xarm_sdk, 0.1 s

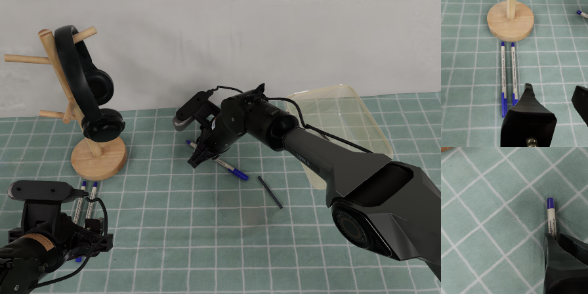R 495 88 13, 29 37 -89, 78 -63 -1, 8. L 289 275 101, 65 -6 -76, -10 -100 -1, 50. Camera 35 38 641, 60 2 -80, -1 -100 -4
right.set_servo_cartesian([495.2, 87.9, 13.0, -179.5, -27.7, 51.0])
right.set_gripper_position(66)
left.set_servo_cartesian([289.3, 275.5, 101.4, -179.4, -40.9, -5.9])
left.set_gripper_position(423)

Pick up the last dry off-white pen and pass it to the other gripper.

right.set_servo_cartesian([481.0, 87.0, 53.5, -173.2, -28.5, 45.1])
right.set_gripper_position(0)
left.set_servo_cartesian([291.2, 241.1, 130.9, -191.8, -41.4, 4.8])
left.set_gripper_position(426)
